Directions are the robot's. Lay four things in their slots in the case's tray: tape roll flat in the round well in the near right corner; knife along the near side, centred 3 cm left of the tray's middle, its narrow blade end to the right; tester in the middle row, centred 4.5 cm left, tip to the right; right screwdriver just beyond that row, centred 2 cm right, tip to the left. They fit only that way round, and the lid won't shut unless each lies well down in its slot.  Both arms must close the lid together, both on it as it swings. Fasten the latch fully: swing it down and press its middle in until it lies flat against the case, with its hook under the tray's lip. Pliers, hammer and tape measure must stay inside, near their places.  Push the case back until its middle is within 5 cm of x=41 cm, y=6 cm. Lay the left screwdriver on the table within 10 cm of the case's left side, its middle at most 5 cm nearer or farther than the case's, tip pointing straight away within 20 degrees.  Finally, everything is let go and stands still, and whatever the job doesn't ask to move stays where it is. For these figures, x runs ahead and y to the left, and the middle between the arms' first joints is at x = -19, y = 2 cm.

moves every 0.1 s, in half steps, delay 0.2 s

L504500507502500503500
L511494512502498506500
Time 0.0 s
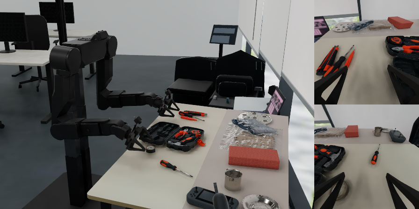C520 R489682619586539467465499406099e373677652 L527684728586540469466501406099e418677779

L524490525503498512494
L541482540508496516494
L558470555512494518489
L556472556511494524492
L559476559510494527489
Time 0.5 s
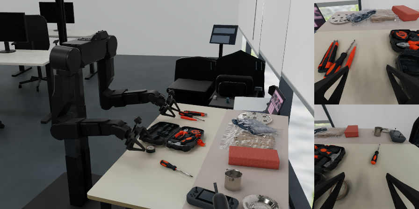C520 R489682619586539467465499406099e373677652 L529686732578555471466500406091e424676781

L560480561512494528493
L561480563512494528489
L561480563512494528493
L559484564513494530489
L557486561510494529493
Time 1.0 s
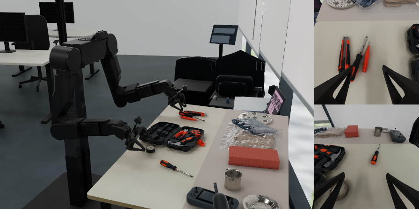C520 R489682619586539467465499406099e373677652 L540683745559578479468499405072e443672786

L542488542506494516500
L534494537504494514494e549464530
L528500534506496520494e550458536
L532496541513498516500
L530496523506498508500
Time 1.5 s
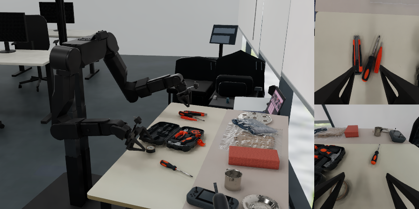C520 R489682619586539467465499406099e373677652 L548682755541590485471497404058e459665790

L517512511504500509500
L510520508504500509500e524474522
L511512505e519474526
L510506515507500500500
L508508504
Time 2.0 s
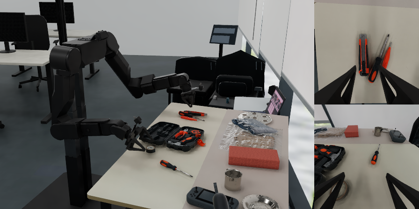C520 R489682619586539467465499406099e373677652 L552684760532594489472499404056e466658795

L507510496
L505508497e511482519
L503508498e511478524
L505500511506502498500
L507496507
